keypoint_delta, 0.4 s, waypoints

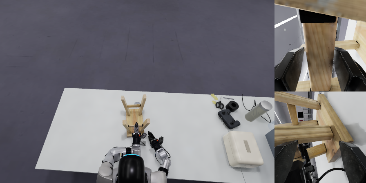R 116 1126 405, -43 27 86, 12 96 -24, 56. L 22 1073 462, 0 -15 99, -1 99 15, 38. Camera 1207, 2 82 57, 100 -3 0

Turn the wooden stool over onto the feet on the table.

R500500501499495500500504498 L499500503495464494495539506
